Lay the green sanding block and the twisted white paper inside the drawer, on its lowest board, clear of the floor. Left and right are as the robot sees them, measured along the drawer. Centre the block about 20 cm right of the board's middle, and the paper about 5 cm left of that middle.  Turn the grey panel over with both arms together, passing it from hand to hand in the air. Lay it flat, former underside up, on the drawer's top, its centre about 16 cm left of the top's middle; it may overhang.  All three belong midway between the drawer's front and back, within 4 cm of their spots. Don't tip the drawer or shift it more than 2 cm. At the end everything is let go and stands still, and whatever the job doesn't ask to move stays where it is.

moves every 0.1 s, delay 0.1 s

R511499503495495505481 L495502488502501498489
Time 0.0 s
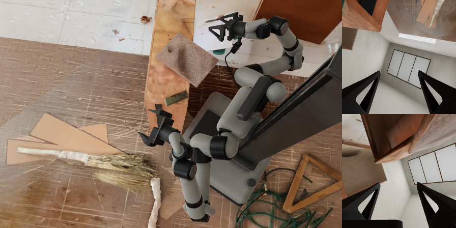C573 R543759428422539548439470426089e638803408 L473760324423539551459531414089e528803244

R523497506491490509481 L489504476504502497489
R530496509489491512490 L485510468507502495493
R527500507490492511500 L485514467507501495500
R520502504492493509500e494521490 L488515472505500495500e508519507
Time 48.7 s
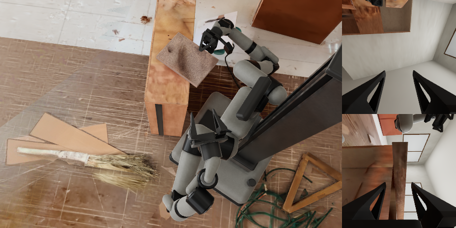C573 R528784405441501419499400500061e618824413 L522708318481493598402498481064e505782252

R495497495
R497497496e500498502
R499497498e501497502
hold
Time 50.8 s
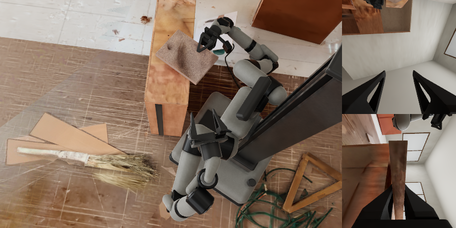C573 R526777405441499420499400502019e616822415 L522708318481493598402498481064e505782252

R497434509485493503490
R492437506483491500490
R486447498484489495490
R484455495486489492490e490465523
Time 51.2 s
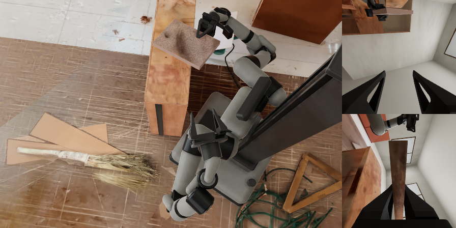C573 R523755408448483416497402521019e612813424 L522708318481493598402498481064e505782252

R483464491488489490490e492465521
R483468490489490489490
R486470489488490489490
R488470489488489489490
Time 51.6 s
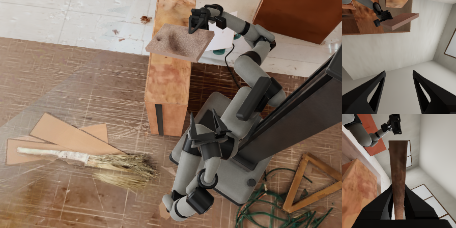C573 R515745404457477412477409535019e608802431 L522708318481493598402498481064e505782252

R491469489488489489490
R493468488489488490490
R496469487489488491490
R498470487489487491490
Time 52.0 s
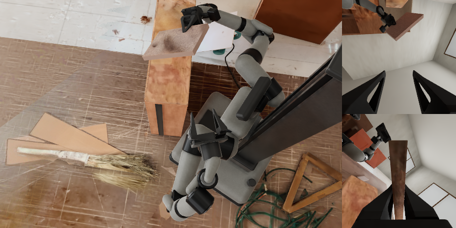C573 R510736400466471411455422543019e604794434 L522708318481493598402498481064e505782252

R501469488488486491490
R502469486489485491490
R503471486490485492490
R504472486490485492490
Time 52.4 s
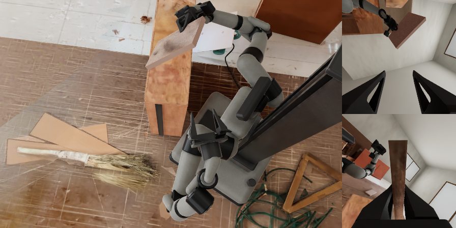C573 R509728395477462410436437543019e599789436 L522708318481493598402498481064e505782252

R504473487489485492490
R504475486490485491490
R504477485491484491490
R505477485491484491490
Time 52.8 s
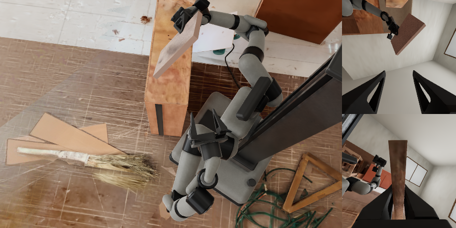C573 R509721390488453412419453536019e595787436 L522708318481493598402498481064e505782252

R504479485491484491490
R504480485492484491490
R503481485492484491490
R503481486492484490490
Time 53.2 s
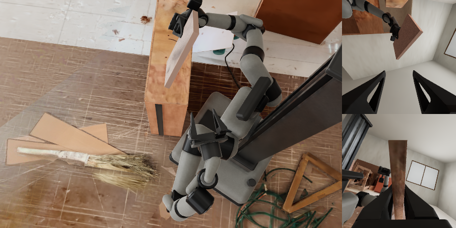C573 R509716383499446416407469521019e590784436 L522708318481493598402498481064e505782252

R502481486492484490490
R502482486493485490490
R503482486493484490490
R503481487493484490490
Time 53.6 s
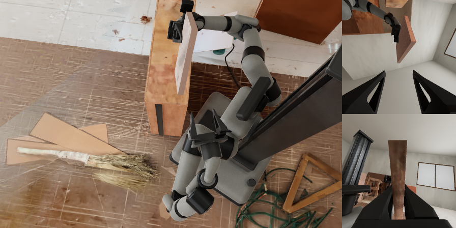C573 R510712377507438422401485502019e585783436 L522708318481493598402498481064e505782252

R503481488493484490490
R504481488494485490490
R503487493496491495490
R502492498498496499490e492504498
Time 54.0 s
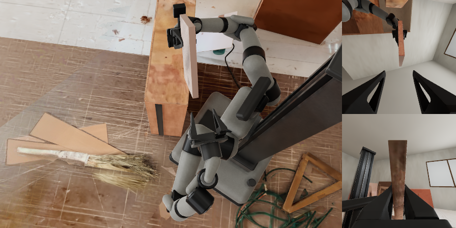C573 R510707372513431428401499483019e580781435 L522708318481493598402498481064e505782252

R501495502e494505499
R501495502
R500496502
R500496502
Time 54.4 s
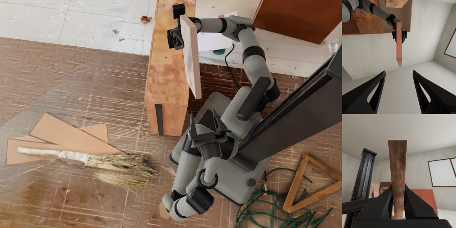C573 R511706371514431429402499481019e579781435 L522708318481493598402498481064e505782252

R500497503
R501497502
R500498502
hold
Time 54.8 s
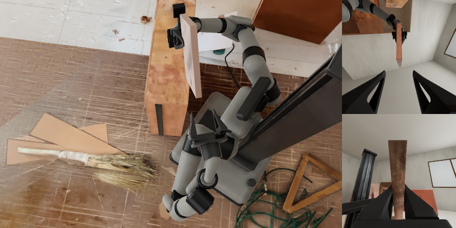C573 R511705371515431429402499481019e578781435 L522708318481493598402498481064e505782252

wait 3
L497502514
L494503527500500499500
L494502531
L498499518
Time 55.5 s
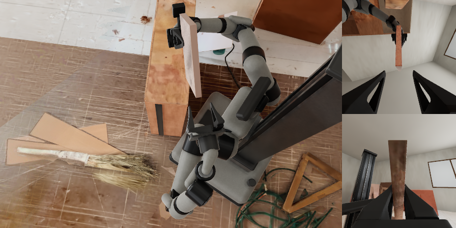C573 R511705371515431429402499481019e578781435 L520710325481495598402499481064e504782252

L498498514502499500500
L498497515
L497499516
L498498512
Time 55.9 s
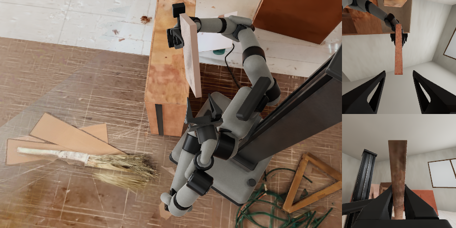C573 R511705371515431430402499481019e578781435 L519710331480494598402499480064e503781253

L499498510
L499498509
L499498508
L499499508
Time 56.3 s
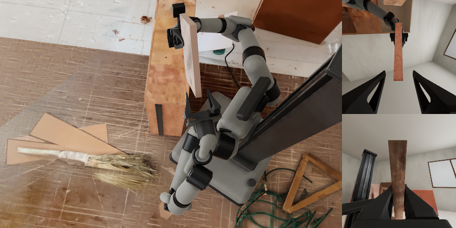C573 R511705371515431430402499481019e578781435 L518709335480493598402499480064e503781253

L499499509e505496496
L499499508e505496495
L498500505
L498498501
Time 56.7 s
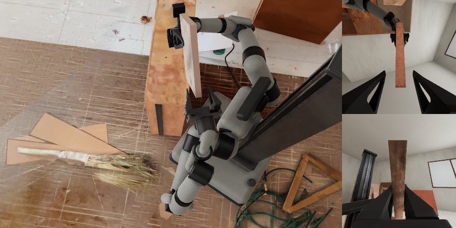C573 R511705371515431430402499481019e578781435 L519710338481494598402498480064e503780252

L499497500
L499497500
L499497500
L499498499
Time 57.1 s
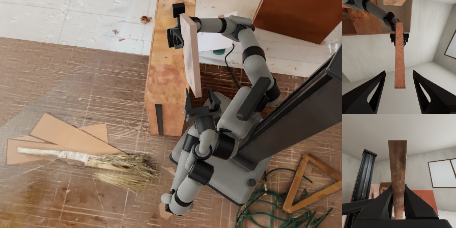C573 R511705371515431430402499481019e578781435 L518709338480494598402498480064e504779252

hold
L500499499500500500460
L500500500500500500460
L500500500500500500460
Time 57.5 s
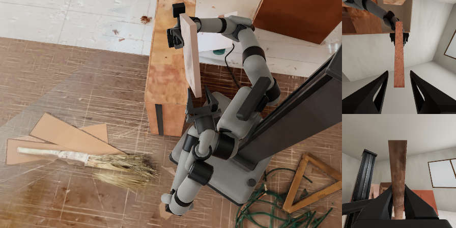C573 R511705371515431430402499481019e578781435 L518709338480493598402499480040e504779252

L500500500500500500470
L500500500500500500482
L500500500500500500482
L500500500500500500482
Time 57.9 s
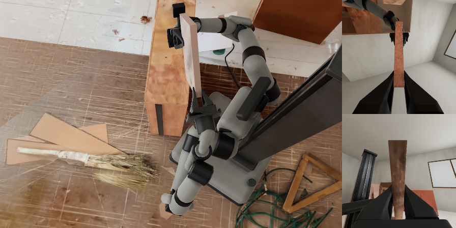C573 R511705371515431430402499481019e578781435 L518709338480493598402499480019e504779252

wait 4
R500500500500500500540
R500500500500501500540
R500501499500501500537
R500502498501500499516
R500503498
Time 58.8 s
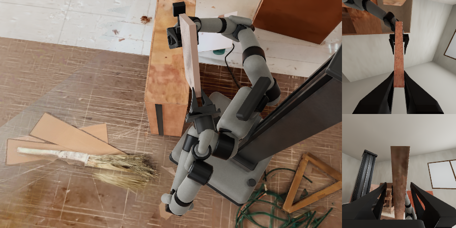C573 R511704372515430430402498481058e578781435 L518709338480494598402499480019e504779252

R500502498
R500502498
hold
R498510509
R496519518
R494525525
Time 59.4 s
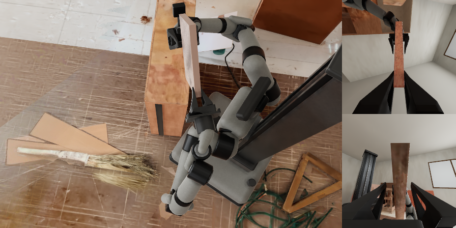C573 R511706373515430430402499480059e579782435 L518709338480494598402499480019e504779252

R492525527
R494524525e505516498 L492503499499501496490
R494524525e503517498 L483507498498502492490
R494524525 L473512496497503488490
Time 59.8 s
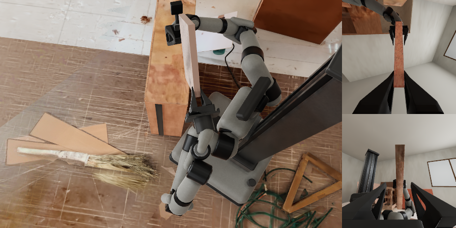C573 R509716382514431430402499481059e582787435 L516710338481495598402501481019e504780252

R494524524 L468516495497504485490
R497514515 L467518494498503485490
R499505506 L468519494498502485490e508516495
L470521494498503485490e509515495
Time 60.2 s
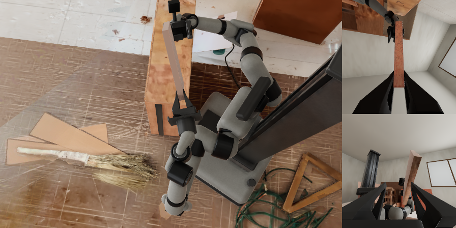C573 R507723390514429431402499481059e583791434 L504716337485503599403520484019e504785251

L470522495498503485490
L472528498497503485490
L475528497498503485490
L479529497498505483490
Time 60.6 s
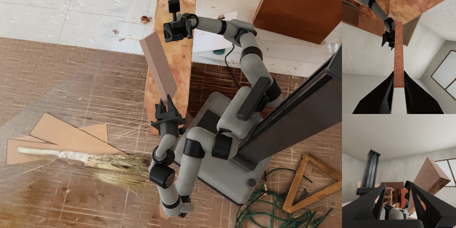C573 R507723390514429430402499481059e583791434 L492726336489509599409539486019e507790250

L482531499497506482490
L488532501497508482490
L492532502497509482490
L497530504498510481490
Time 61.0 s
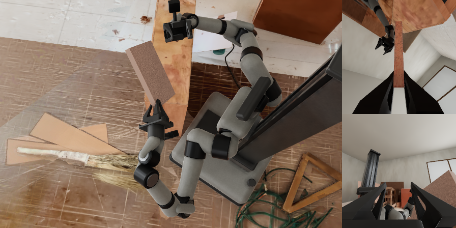C573 R507723390514430430402499481059e583791434 L485739336498516599420559489019e509794249

L501528504498510481490
L505525506499511481490
L507523506499511481490
L508521507500511480490
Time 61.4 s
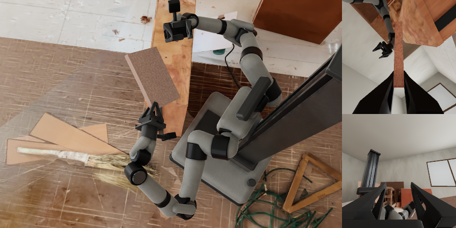C573 R507723390514430430402499481059e583791434 L483750339513517598437577495019e511796248

L510519507501511480490
L510517508501510480490
L510516509501509480490
L509517509501508479490
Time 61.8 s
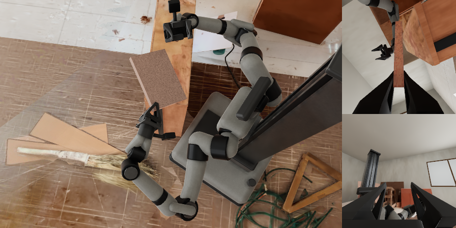C573 R507723390514430430402499481059e583791434 L484759342528513595459591500019e512797247

L510518509501508479490
L509522509500507479490
L509524508500506479490
L508514505501504486490
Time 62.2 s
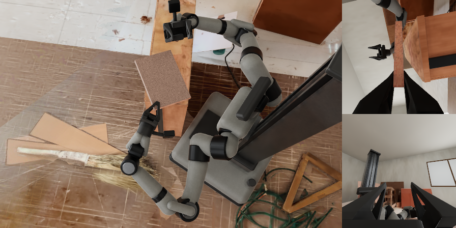C573 R507723390514430430402499481059e583791434 L485769346537506593485599499019e514798246

L507511502502503492490
L506509500503502496490
L506514500501502497490
L507511499502503497490
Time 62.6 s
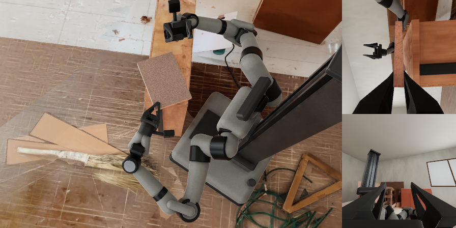C573 R507723390514430430402499481059e583791434 L486776347538504592495600498019e515799245

L506506498503503497490
L507503498503503498490
L507502498503502499490
L508503498503502498490
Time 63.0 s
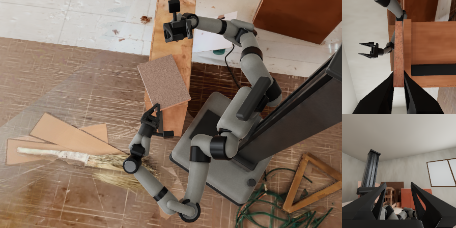C573 R507723390514430430402499481059e583791434 L485780348538503592497600497019e516801245

L508504499502503498490
L508503499501503499490
L508502499501503500490
L508503499501503500490
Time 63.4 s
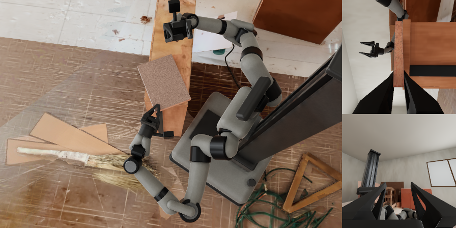C573 R507723390514430430402499481059e583791434 L485782348538501592500600499019e516801245

L508503499
L508502499
L508502499
L508502499
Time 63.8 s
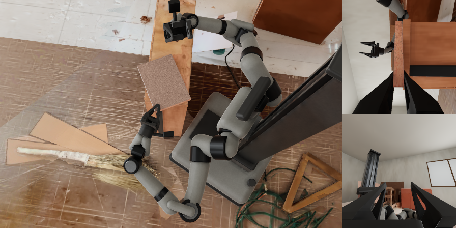C573 R507723390514430430402499481059e583791434 L486782348539500592500600500019e516801245

L507502499
L505502499
L503501499
hold
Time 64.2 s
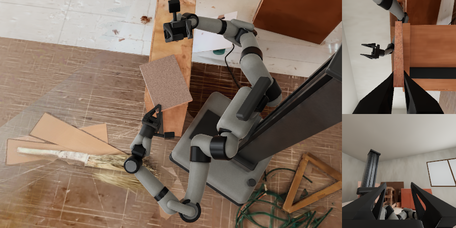C573 R507723390514430430402499481059e583791434 L487781347540500592499600500019e516802245

hold
hold
L501501500500500500540
L500501500500500500540
L499501500500500500536
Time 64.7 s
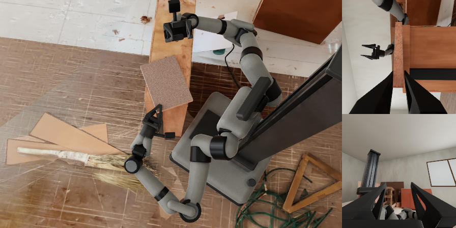C573 R507723390514430430402499481059e583791434 L488782347541500591499600501034e516802245

L496499500500499500515
L497499500
L497499501
L497499501
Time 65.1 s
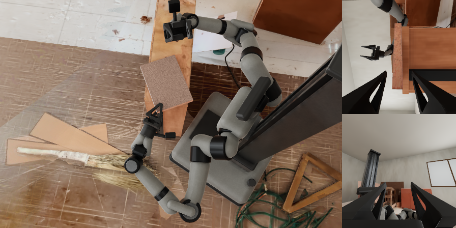C573 R507723390514430430402499481059e583791434 L488782347542500591499600501058e516802245

hold
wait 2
L493500486
L487499472
L486499468
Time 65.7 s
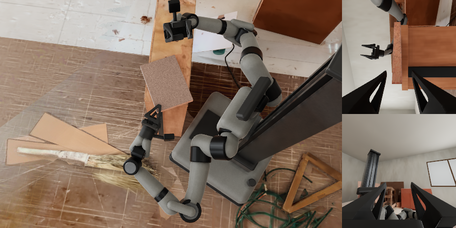C573 R507723390514430430402499481059e583791434 L486782344541500591498600500058e517802245

L490502474
L493502480
L496501489
L498501491e502506501
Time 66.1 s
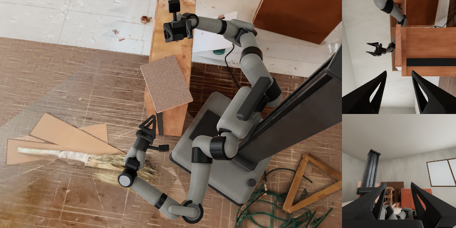C573 R507723390514430430402499481059e583791434 L481782334540500592499600500058e518801244

L498500489e502506501
L496497488
L496496490
L498500492
